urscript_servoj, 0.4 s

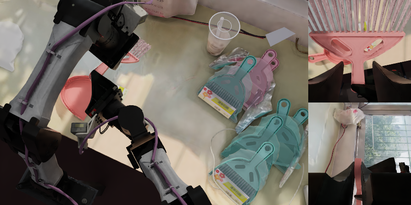R joints 54 110 58 49 -21 -91, 306 233 195, 26 96 -4, 2 4 100, 8. L joints -2 109 115 -83 4 14, 365 216 204, 23 -7 -97, -27 -96 1, 46. Camera 116 -26 952, 25 11 -96, 42 -91 0
servoj([0.9364, 1.9248, 1.0209, 0.8576, -0.3698, -1.5831]) # right
rq_move(231) # right
servoj([-0.0311, 1.8991, 2.0062, -1.4440, 0.0700, 0.2411]) # left
rq_move(119) # left

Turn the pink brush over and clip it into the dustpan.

servoj([0.9294, 1.9014, 1.0393, 0.8175, -0.3843, -1.3580]) # right
rq_move(255) # right
servoj([0.0269, 1.8699, 2.0496, -1.4552, 0.1083, 0.2881]) # left
rq_move(121) # left
